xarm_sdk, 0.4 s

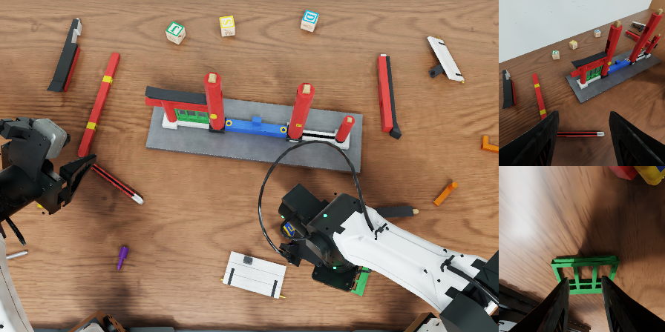R 142 -142 28, -9 -23 -97, 93 -36 0, 34. L 288 293 219, 70 -51 -49, -59 -81 -1, 54. Camera 31 37 885, 33 -1 -94, 1 -100 1
right.set_servo_cartesian([142.5, -142.1, 28.1, 179.9, 14.3, 69.1])
right.set_gripper_position(313)
left.set_servo_cartesian([287.9, 292.8, 219.1, -179.2, -60.4, -37.0])
left.set_gripper_position(497)

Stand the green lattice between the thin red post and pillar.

right.set_servo_cartesian([140.7, -150.3, 13.0, 179.7, 14.6, 68.1])
right.set_gripper_position(325)
left.set_servo_cartesian([287.7, 292.6, 219.0, -179.3, -60.4, -36.9])
left.set_gripper_position(496)
